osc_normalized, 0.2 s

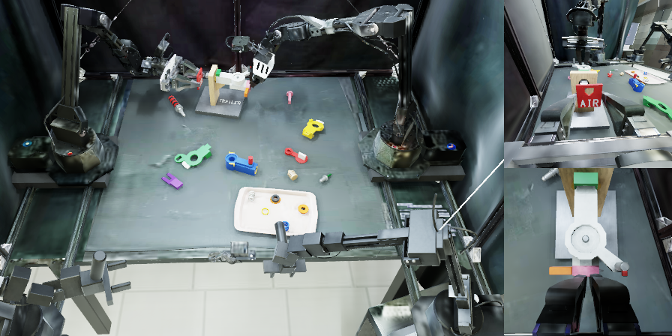R 252 -48 113, 10 41 -90, 97 -22 1, 0. L 281 136 108, -24 -97 -4, -97 24 4, 47. Camera -883 -16 1017, 65 -2 -76, -2 -100 0

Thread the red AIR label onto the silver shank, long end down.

[0.000, 0.000, 0.000, 0.000, 0.000, 0.000, 1.00, -0.002, -0.011, -0.025, -0.010, -0.007, -0.007, 0.85]
